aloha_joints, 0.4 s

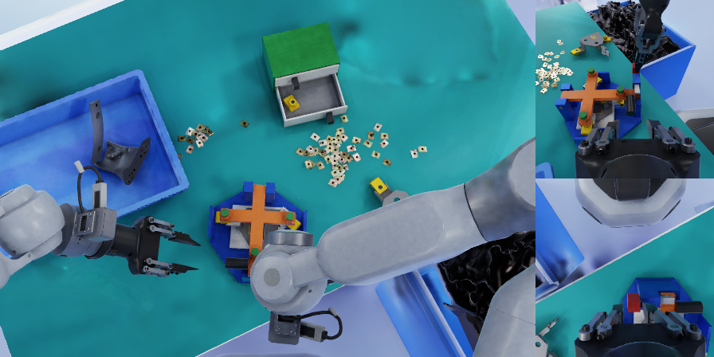R joints -135 -71 88 127 -4 -21 -64, 290 -32 106, 17 -1 -99, 7 100 1, 27. L joints 140 15 -81 -115 -46 3 43, 317 123 134, -6 -71 -70, -100 8 1, 40. Camera 115 3 1254, 29 0 -96, -2 -100 0
[2.438, 0.258, -1.409, -2.002, -0.795, 0.052, 0.757, 0.44, -2.353, -1.231, 1.539, 2.221, -0.069, -0.362, -1.124, 0.30]

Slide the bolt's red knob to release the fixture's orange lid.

[2.437, 0.258, -1.410, -2.003, -0.793, 0.053, 0.757, 0.45, -2.353, -1.234, 1.538, 2.217, -0.071, -0.367, -1.125, 0.32]
